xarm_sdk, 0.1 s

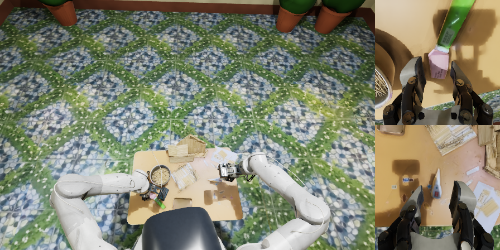R 401 -212 123, -3 68 -73, 100 8 4, 44. L 305 183 12, -9 -16 -98, -94 34 3, 43. Camera 72 -11 1275, 49 -1 -87, 1 -100 2
right.set_servo_cartesian([401.5, -212.4, 122.6, 177.2, -42.8, 96.6])
right.set_gripper_position(298)
left.set_servo_cartesian([305.2, 183.0, 12.4, 178.4, -10.5, -109.3])
left.set_gripper_position(291)

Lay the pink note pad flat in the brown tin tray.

right.set_servo_cartesian([401.4, -212.6, 122.4, 177.2, -42.8, 96.6])
right.set_gripper_position(294)
left.set_servo_cartesian([305.1, 182.9, 12.5, 178.3, -10.5, -109.3])
left.set_gripper_position(262)
